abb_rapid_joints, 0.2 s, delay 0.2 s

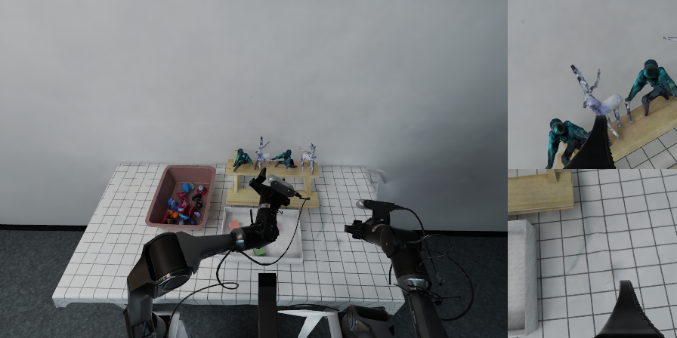R joints -10 53 -42 2 49 -1, 233 -335 211, 56 -8 -82, -16 -99 -1, 40. L joints -62 112 -76 -71 -54 85, 395 -66 267, 98 -19 -10, -22 -83 -52, 70. Camera -103 14 882, 66 -2 -76, -2 -100 1
T_ROB_R: MoveAbsJ [-9.6,52.6,-41.5,1.7,49.2,-0.8], vmax, fine, tool0;
T_ROB_R: g_MoveTo 40.1;
T_ROB_L: MoveAbsJ [-61.5,111.9,-75.9,-71.4,-54.2,84.9], vmax, fine, tool0;
T_ROB_L: g_MoveTo 70.1;

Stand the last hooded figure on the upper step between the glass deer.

T_ROB_R: g_MoveTo 41.1;
T_ROB_L: MoveAbsJ [-61.9,111.4,-75.0,-71.1,-55.1,84.4], vmax, fine, tool0;
T_ROB_L: g_MoveTo 70.3;
